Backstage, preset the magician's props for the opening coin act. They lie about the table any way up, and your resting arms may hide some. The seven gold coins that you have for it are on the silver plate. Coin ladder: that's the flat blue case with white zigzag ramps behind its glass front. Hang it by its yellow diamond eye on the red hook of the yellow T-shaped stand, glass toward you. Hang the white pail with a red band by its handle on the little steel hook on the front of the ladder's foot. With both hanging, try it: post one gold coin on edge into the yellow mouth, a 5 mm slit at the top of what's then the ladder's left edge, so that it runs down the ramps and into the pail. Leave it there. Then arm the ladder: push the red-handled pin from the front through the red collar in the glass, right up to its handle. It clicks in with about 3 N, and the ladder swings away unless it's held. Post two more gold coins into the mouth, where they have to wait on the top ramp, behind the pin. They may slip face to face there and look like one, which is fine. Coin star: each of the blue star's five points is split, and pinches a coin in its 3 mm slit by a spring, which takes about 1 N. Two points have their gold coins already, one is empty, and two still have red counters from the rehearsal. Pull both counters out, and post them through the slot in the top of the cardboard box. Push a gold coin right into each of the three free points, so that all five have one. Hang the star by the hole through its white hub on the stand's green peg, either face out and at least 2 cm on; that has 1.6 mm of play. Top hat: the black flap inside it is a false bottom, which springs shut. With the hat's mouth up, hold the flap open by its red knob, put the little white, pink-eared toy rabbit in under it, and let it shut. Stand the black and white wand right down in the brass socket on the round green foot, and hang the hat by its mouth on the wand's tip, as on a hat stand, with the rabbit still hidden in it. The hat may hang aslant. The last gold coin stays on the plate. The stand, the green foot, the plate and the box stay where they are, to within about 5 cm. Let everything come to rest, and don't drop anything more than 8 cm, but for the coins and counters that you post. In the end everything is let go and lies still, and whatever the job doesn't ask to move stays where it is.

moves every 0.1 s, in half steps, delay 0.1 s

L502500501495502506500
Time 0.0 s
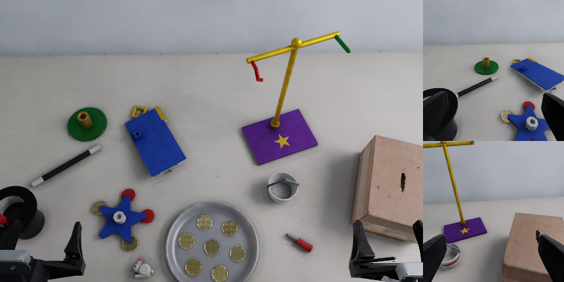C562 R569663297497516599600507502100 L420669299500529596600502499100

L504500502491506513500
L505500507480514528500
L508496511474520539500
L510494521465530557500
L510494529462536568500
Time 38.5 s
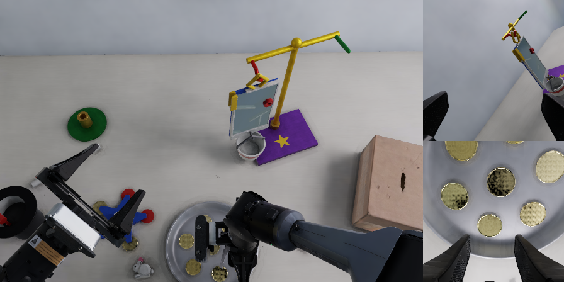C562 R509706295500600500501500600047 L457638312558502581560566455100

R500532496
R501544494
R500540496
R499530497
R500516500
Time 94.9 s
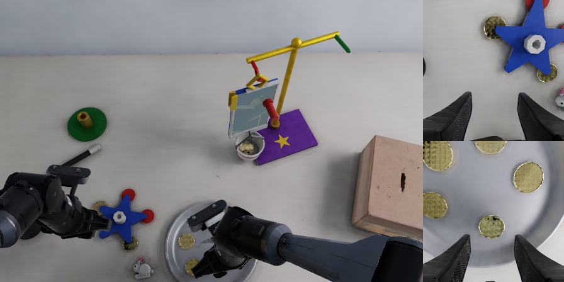C562 R503710289500600500587500550047 L426694303499600502599501486048

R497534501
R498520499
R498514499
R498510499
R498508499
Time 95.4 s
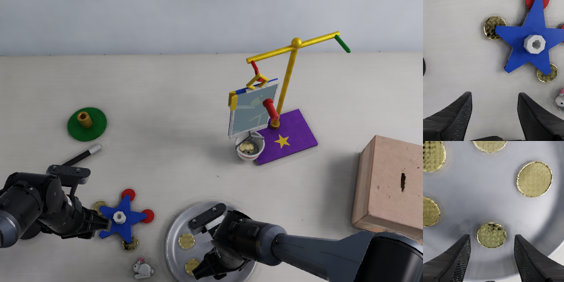C562 R503712289499600501586500550047 L426694303499600502599501486048

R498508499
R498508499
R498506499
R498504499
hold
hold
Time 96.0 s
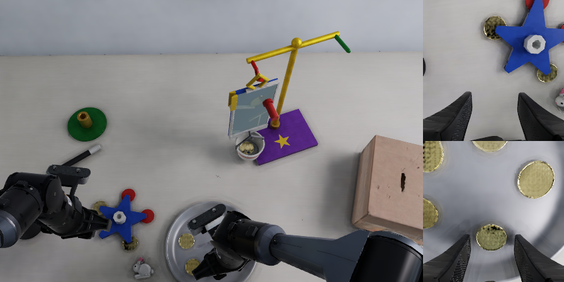C562 R503713289500600500586500550047 L426694303499600502599501486048

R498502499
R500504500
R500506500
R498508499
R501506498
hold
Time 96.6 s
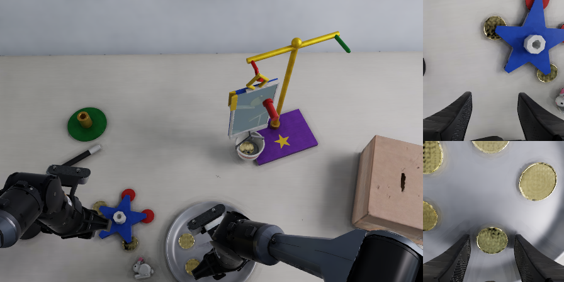C562 R503714289499600501586500550047 L426694303499600502599501486048

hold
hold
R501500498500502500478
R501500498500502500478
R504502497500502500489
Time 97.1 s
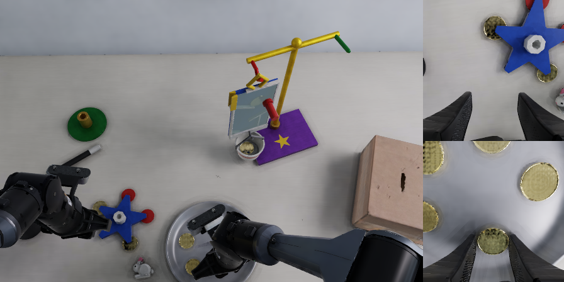C562 R503714289499600501587501550032 L426694303499600502599501486048

R503500499500500500493
R503500499500500500493
R503500499501500498493
hold
R503494499
